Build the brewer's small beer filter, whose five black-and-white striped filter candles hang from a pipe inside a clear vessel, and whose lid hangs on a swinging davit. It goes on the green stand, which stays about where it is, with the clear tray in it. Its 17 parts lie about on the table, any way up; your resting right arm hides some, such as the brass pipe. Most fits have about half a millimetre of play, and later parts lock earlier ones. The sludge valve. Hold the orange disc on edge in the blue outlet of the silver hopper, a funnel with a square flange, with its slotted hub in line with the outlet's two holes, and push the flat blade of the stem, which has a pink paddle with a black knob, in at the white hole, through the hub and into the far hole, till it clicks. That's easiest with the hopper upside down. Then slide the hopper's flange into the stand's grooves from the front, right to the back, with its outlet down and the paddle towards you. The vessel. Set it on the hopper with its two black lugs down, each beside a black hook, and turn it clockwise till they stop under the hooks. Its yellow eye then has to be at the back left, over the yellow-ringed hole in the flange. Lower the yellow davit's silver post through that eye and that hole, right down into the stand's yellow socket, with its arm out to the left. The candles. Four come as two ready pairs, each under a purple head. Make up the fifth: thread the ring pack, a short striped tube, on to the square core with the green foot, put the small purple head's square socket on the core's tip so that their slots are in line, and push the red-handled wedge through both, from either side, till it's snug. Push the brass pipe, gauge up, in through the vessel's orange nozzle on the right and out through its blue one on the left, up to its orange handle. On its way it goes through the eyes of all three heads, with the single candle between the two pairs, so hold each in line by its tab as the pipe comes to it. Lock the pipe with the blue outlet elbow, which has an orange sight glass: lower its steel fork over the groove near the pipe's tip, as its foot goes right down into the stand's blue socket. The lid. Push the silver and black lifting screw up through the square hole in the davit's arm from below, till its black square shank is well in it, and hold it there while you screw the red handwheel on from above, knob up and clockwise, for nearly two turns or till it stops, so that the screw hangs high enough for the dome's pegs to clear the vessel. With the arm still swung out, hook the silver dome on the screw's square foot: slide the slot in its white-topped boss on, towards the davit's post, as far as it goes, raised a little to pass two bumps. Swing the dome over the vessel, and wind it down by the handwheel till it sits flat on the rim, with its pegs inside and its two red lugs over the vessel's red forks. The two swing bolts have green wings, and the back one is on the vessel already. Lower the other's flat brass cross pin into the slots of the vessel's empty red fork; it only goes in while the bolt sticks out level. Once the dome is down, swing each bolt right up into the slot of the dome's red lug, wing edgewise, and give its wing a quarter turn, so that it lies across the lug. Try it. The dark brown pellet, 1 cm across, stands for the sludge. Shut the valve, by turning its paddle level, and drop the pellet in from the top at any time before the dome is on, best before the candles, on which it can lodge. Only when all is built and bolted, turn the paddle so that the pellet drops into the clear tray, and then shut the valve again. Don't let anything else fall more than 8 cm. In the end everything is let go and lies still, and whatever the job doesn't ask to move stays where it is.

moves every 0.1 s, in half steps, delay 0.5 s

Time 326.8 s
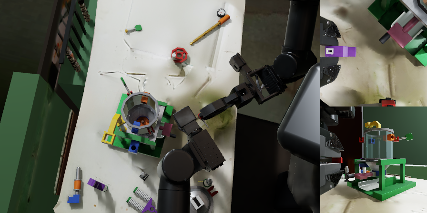C573 R529750318411502455502600501011e599685397 L526766287498600509588497548019e512694206

L504474487528520511490
L504472487529520512490
L506472486530520511490
L508474485530518511490
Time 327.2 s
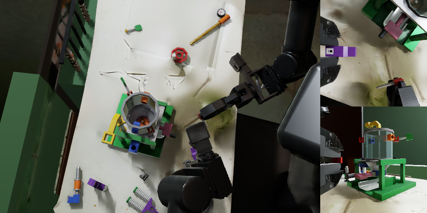C573 R529750318411502455502600501011e599685397 L527760285494595531594495533019e514689191

L512476483528516511490
L515482481530512510490
L514484479532506511490
L518494473531498509490
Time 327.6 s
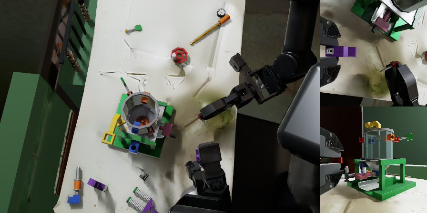C573 R529750318411502455502600501011e599685397 L529755283494586550598496519019e522684175

L517498476530490507490
L517504476529484503490
L516506478529480503490
L514510479527478504490
